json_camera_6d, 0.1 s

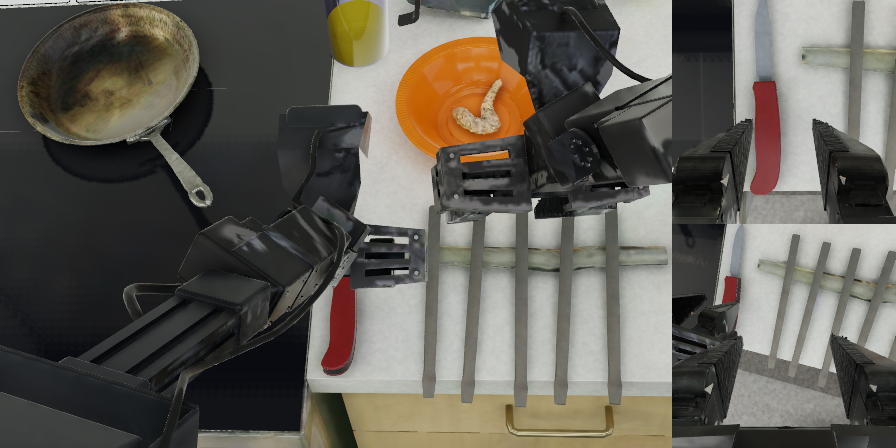R 126 -10 783, -17 17 97, 98 -4 18, 66. L 14 43 901, 15 9 98, 99 -2 -15, 42. Camera 854, -13 -53 -84
{"right": {"position": [0.126, -0.010, 0.783], "rotation": [-0.071, -0.985, 0.159, 0.984, -0.043, 0.175], "gripper": 0.066}, "left": {"position": [0.014, 0.043, 0.901], "rotation": [-0.002, -0.996, 0.094, 0.989, -0.016, -0.149], "gripper": 0.042}}

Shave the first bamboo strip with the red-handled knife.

{"right": {"position": [0.126, -0.010, 0.783], "rotation": [-0.070, -0.985, 0.158, 0.983, -0.041, 0.176], "gripper": 0.066}, "left": {"position": [0.007, 0.054, 0.936], "rotation": [-0.017, -0.993, 0.120, 0.992, -0.031, -0.121], "gripper": 0.041}}
